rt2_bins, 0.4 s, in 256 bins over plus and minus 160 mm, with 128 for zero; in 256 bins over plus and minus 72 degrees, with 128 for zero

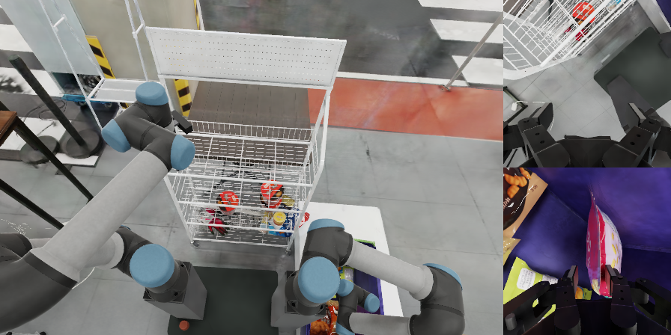R 163 -505 395, 47 34 -82, 70 43 57, 34. L 329 256 1191, -2 3 -100, -66 -75 -1, 85. Camera -196 -40 1943, 57 2 -82, 8 -100 3

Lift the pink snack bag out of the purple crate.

0 128 128 128 128 128 128 142 128 128 128 128 128 128 0
